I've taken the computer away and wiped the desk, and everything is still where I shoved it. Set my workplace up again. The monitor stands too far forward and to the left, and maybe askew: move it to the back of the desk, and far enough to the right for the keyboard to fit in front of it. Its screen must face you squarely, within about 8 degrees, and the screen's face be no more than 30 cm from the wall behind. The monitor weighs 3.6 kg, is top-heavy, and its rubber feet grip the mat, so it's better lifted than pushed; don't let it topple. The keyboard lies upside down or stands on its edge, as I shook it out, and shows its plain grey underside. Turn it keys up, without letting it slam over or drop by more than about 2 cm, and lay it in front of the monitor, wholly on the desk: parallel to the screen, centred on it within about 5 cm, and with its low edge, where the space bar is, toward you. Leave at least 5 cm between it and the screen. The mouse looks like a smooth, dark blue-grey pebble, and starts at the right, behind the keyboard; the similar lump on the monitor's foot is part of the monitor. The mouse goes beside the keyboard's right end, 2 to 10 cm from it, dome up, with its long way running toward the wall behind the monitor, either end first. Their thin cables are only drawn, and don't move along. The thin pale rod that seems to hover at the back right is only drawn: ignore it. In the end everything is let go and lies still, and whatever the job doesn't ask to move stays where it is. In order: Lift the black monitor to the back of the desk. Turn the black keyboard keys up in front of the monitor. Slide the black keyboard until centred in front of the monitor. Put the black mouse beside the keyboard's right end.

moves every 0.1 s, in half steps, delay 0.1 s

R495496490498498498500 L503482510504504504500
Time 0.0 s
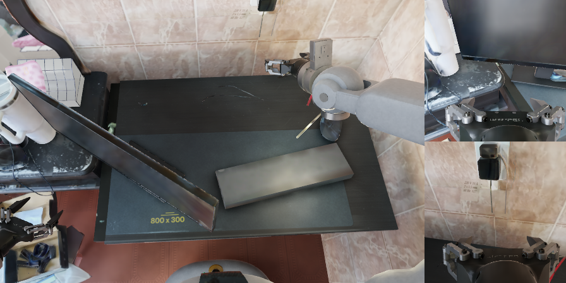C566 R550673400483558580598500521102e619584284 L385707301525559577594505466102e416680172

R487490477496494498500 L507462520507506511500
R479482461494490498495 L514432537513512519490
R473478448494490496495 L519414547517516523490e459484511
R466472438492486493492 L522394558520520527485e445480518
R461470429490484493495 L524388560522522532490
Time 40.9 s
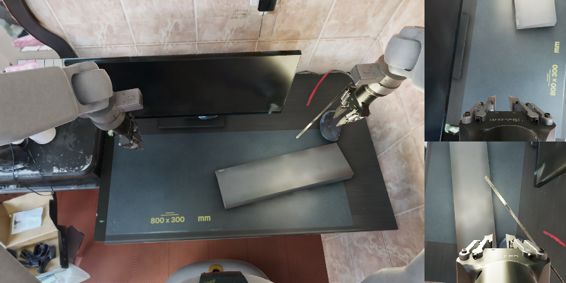C566 R594701358484599498483500599023e606573288 L454702339517598505517502401022e410565280

R553564483501496492494 L603560459499498488494
R553562485501496492491 L605560463501498488491e499548542
R551564483501496492493 L603560461501496488493e501554544
R553564485501496492493 L605560461501496486492
R553562483501496492500 L603560461501498486495
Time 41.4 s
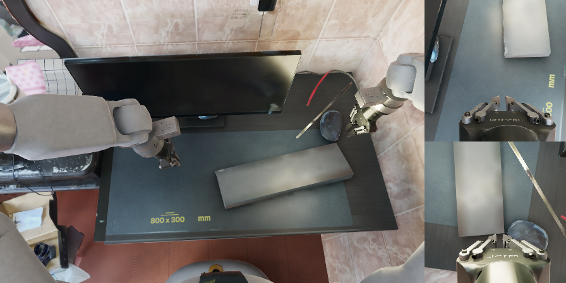C566 R608718355492600499479500598010e608580292 L479718331528596507521501402009e412576291

R551558485501496492500 L597556462501498488500
R547556485498496494500 L590552466501496490500
R535542490500498496493 L568536474501498492494
R524528494500500496493 L545524481498500494494
R510512499e493506508 L524510494e499520508
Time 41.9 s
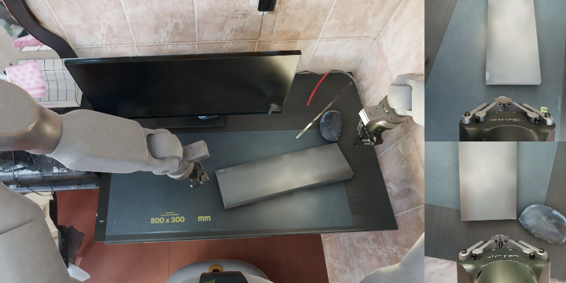C566 R618729352498600499476500597000e609586294 L498729323535593508524500403000e417587300

R504504500 L510502501e496512504
L504498504
L502498504
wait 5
R492522499 L506522500
R488542497 L510542501
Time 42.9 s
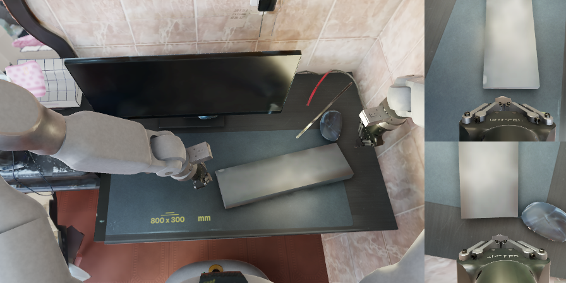C566 R619731352498600499476500597000e608588296 L500731324536593509524500403000e418591302

R482554493 L514554499
R482556495 L514556503
R482542495 L514542505e509544517
R484528493 L514528505e501536510
R484512497 L514512507
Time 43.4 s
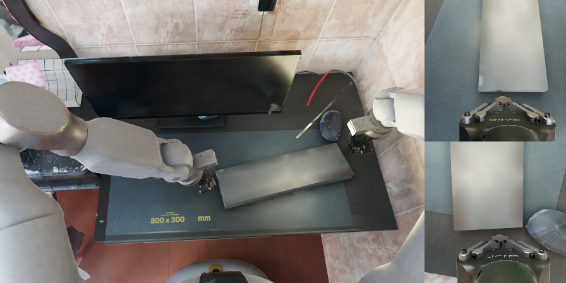C566 R615742351498600499476500597000e607594300 L503742324536593508524500403000e421600306

R484506495 L512506505
R486502497 L512500505
R486500497 L514500503
R486500497 L514500503
R484500495 L518498503e494514502
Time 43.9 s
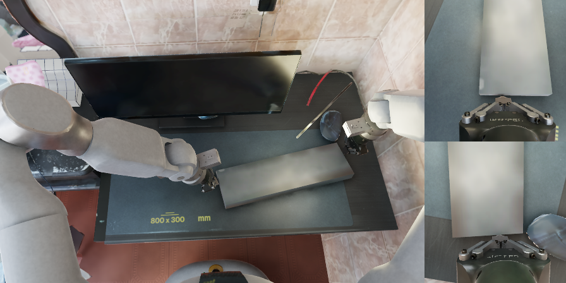C566 R613743351499600499477501597000e606594300 L504744325535593508524500403000e422602307

R484500495 L516496503e492512499
R484500497 L516494503
R484500497 L516494503
R484500497 L516494503
R484500497 L516494503
R484500497 L516492503
R484500497 L516492503
R484500497 L516492503
R484500497 L516494501
R484500497 L516494501
R484500497 L516492503
R484500497 L516492503
R484500497 L516492503
R476500494500498506500 L508492503
R468500494500498506500 L500492502
